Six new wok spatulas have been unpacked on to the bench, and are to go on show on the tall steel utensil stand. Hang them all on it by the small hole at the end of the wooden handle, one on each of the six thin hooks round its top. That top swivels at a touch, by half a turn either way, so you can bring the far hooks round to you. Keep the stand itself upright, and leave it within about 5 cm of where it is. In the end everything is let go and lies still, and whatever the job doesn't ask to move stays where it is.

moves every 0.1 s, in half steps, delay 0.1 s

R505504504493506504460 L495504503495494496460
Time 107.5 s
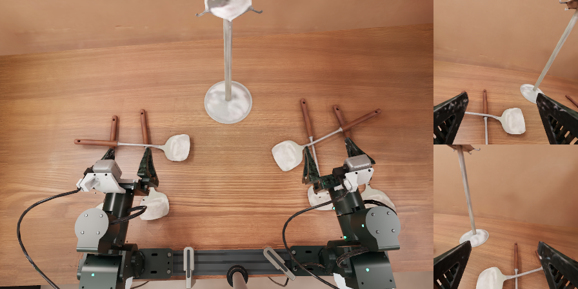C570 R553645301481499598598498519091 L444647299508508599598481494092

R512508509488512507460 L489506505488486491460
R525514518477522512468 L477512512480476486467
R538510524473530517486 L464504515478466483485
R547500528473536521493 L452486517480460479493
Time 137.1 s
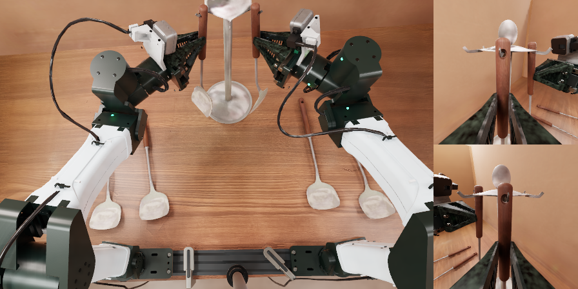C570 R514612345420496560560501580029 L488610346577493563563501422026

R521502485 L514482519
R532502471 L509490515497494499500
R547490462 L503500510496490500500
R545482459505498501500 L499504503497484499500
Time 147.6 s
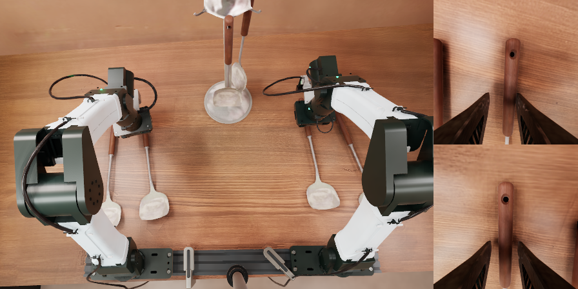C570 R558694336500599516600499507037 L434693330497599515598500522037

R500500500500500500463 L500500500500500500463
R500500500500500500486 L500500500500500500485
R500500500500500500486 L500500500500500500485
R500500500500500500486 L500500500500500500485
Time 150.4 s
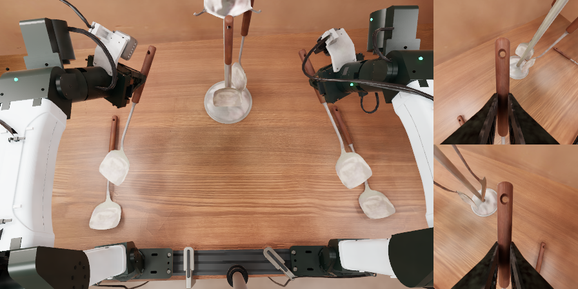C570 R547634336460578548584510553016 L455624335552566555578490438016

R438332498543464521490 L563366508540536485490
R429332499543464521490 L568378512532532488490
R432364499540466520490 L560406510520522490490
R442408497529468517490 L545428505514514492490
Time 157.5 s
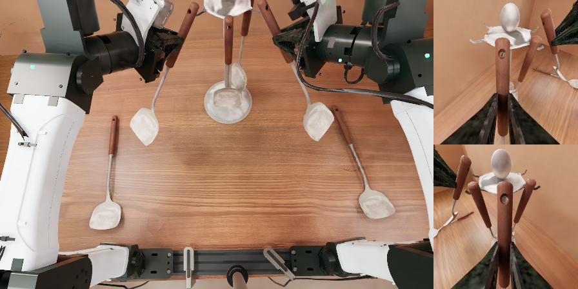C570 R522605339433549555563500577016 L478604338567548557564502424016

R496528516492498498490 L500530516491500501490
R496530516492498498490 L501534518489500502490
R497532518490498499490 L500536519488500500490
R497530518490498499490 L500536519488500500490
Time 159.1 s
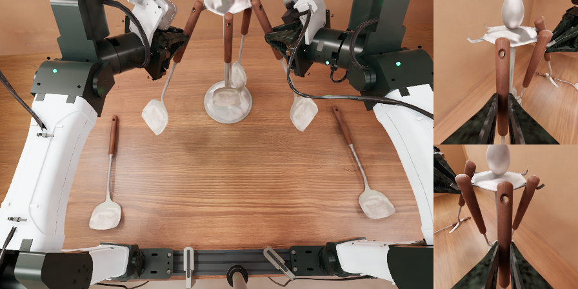C570 R519609344428536559562496578016 L480608344571536560563505422016

R474528499504498526490 L525526499506500475490
R472526500502496527490 L528524500505502474490
R473524498501496525490 L527522498503502475490
R478522495497496518490 L524520493498504480490
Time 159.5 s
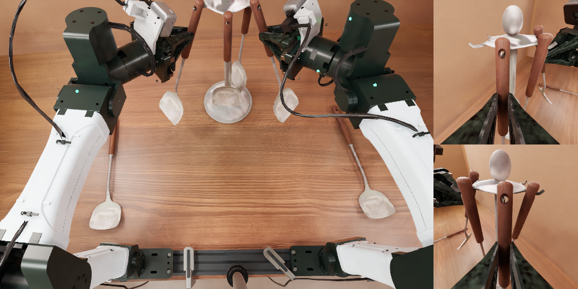C570 R516610346424519562563496578016 L482609346574519564564506424016

R481520495497496518490 L522518494499504479490
R480520498501496521490 L523516495504504479490
R481518500506496525490 L522516498507504477490
R482514501506496525490 L518512503508504474490
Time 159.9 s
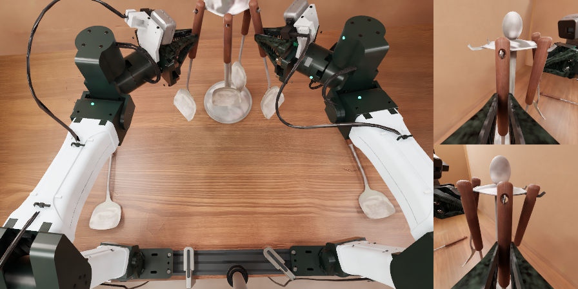C570 R514611346423506563563496578016 L484610346576507564564504423016

R488510503502496522490 L513508502505504478490
R495506503500496519490 L506502499502502480490
R498506504497498514490 L503502498499500487490
R498508504495498508490 L503502501498500492490
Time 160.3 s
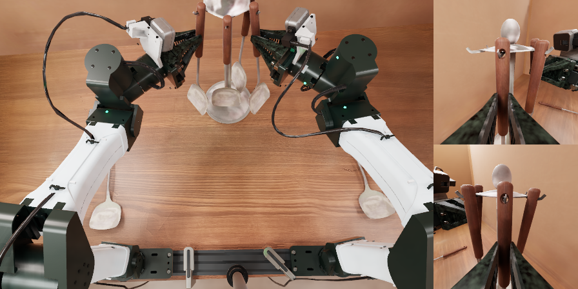C570 R513611346421495562562499579016 L486611346577495563563502423016

R500506504495500503490
R499506505
R500506507
R500506507
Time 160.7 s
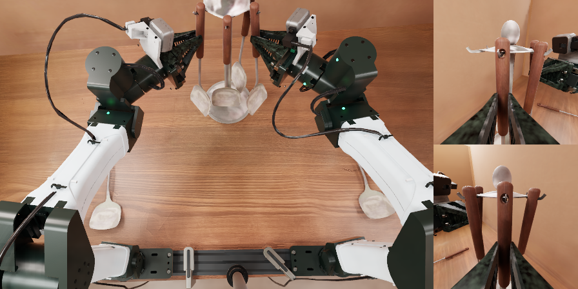C570 R513611346421495561561500579016 L486611346578495563563500422016

R499506505
R500506504
R500502504
hold
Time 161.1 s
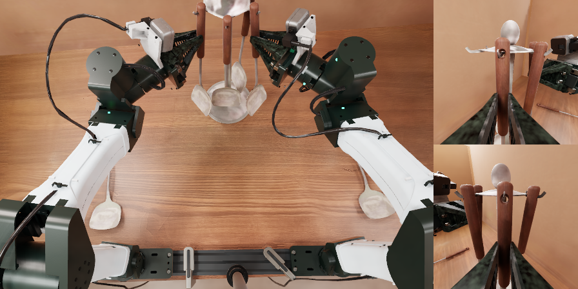C570 R513612346421495561561501579016 L486611346578495563563500422016

hold
R501502502500500500515 L502498503498500501514
R501502502500500500515 L505494509498500501511
R512502493500500500512 L512486516500500500508
R521502485 L516476526
R537504473 L512474523500494500500
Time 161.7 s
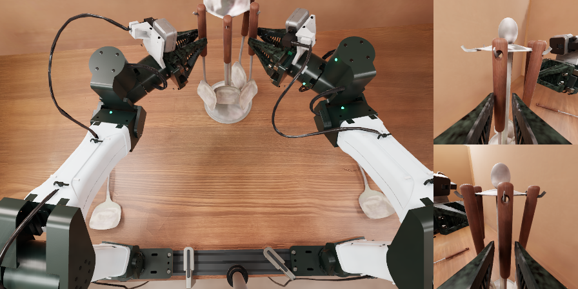C570 R513612346421495561561501579029 L488611347579495562562500421026

R549504461 L507476515502490499500
R551494457 L501478506503486501500
R542488458 L501478502504482500500
R542494454 L503476493505476501500
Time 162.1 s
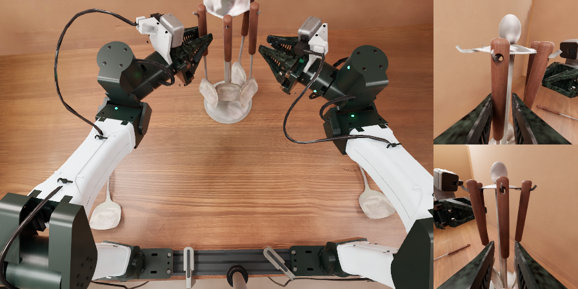C570 R519613342421496562562502579029 L490611348576496565565498424026

R547502450 L503476486505472501500
R558512446500502496500 L503480482505468501500
R566520443498506492500 L502482485505468501500
R564526447497506490500 L498486489504468502500
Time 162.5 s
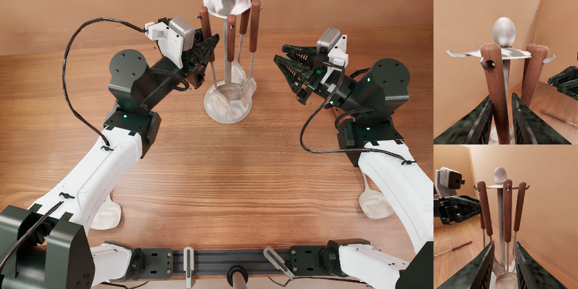C570 R528615336423498563563503577029 L494610346568495573573499432026

R564534454495508484500 L499488491504466502500
R565544461493512481500 L502488492504462502500
R558540465496512479500 L499488491502464503500
R560542471498512478500 L499490494502460503500
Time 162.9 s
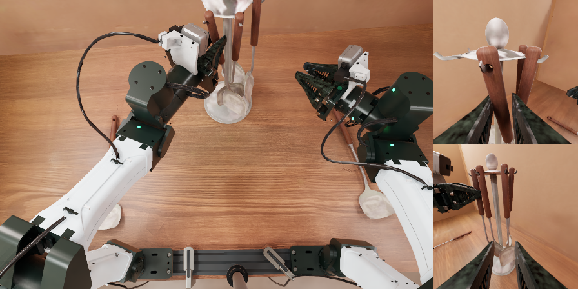C570 R539622330428508568569506572029 L497609344557496582582499443026

R562548474495514477500 L500490496502458503500
R554546477495512480500 L498490497502462503500
R553548480494512478500 L497490499502460503500
R560552483491512477500 L500488504502456503500
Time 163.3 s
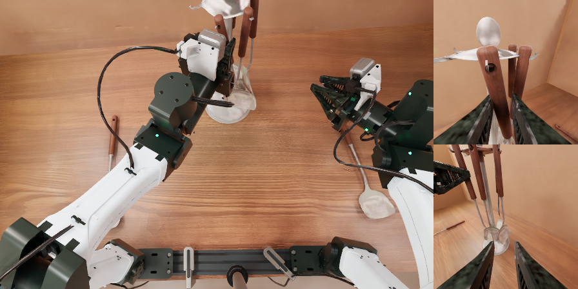C570 R548630328434520572574506567029 L501610343543496590590500457026

R551540488495512480500 L498488508502462503500
R554538493494512478500 L502488515502460503500
R558548495487514478500 L505484520502456503500
R551536499490512480500 L501482518502462503500
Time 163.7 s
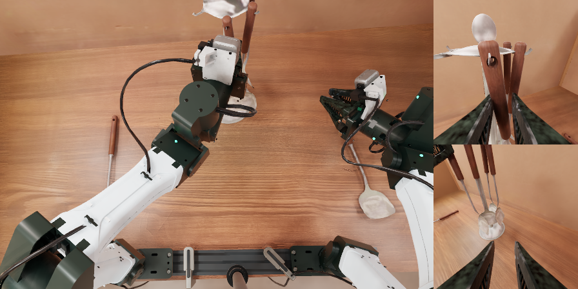C570 R555640325440534573579509561029 L504610343526496596596501474026

R555532506491514477500 L502480520504460502500
R561538508485514476500 L505480520504456502500
R551528507490512480500 L501482518502464503500
R554532507489512478500 L501482521501462502500
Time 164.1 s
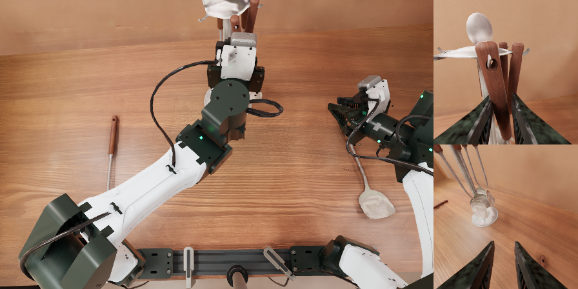C570 R563648326448546572583509554029 L507611345510496599599502490026

R555538506482514478500 L503480524503458501500
R563550508475516478500 L507484526501454502500
R565554510474516476500 L506490525500454504500
R565552510473516474500 L500488523500458504500
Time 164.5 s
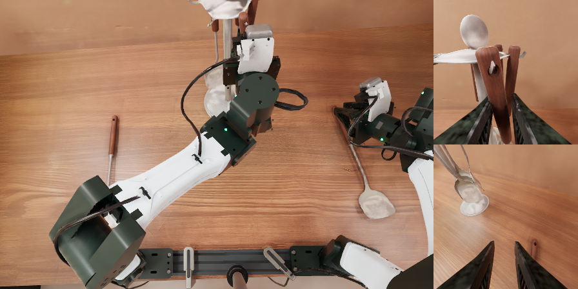C570 R569656326457560567587510548029 L510609348490494599600501510026

R562550509471516475500 L497488523499462505500
R557546510471516475500 L495488519498468504500
R554544507469516476500 L495490515498472504500
R546538507469514476500 L496490512499478503500
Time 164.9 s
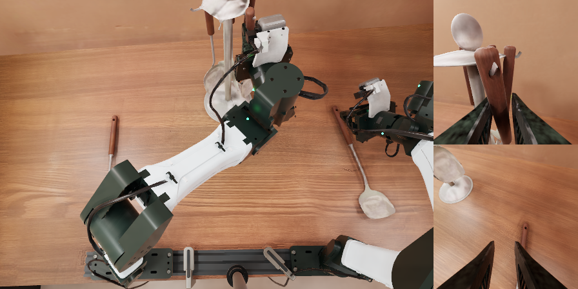C570 R577666328468575558592509539029 L511609351475494597597501525026

R539534507468514477500 L497492511499482503500
R530528507468514477500 L501492497498488504500
R527524507466514479500 L506492482499492503500
R526520505466516479500 L502498461
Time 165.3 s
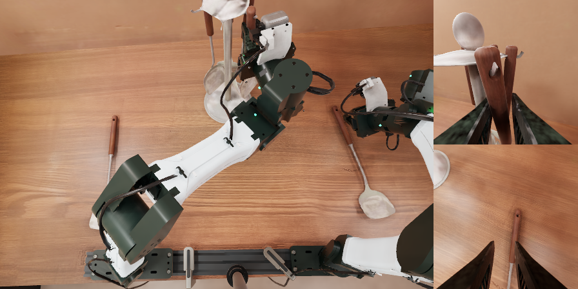C570 R581672329479588543594507533029 L511609351469494595595502531026

R526518505466516479500 L496504447
R522512505470514481500 L469524444492498507500
R519508505474512483500 L441520445490498503500
R518504503476510484500 L424512448491498496500
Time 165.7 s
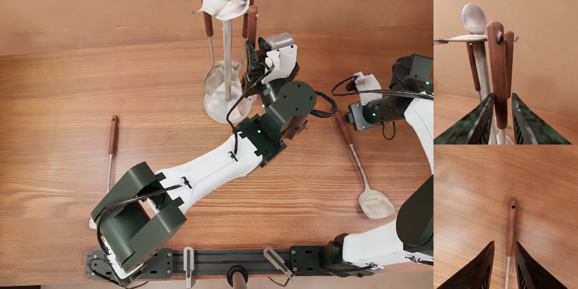C570 R582675329488596527596504526029 L510616343471497596595507529026

R515502502485508486500 L435498462495496491500
R511500503488506488500 L434506472493498488500
R509500499488506491500 L427520476488498488500
R508502502489506493500 L416528476486500488500
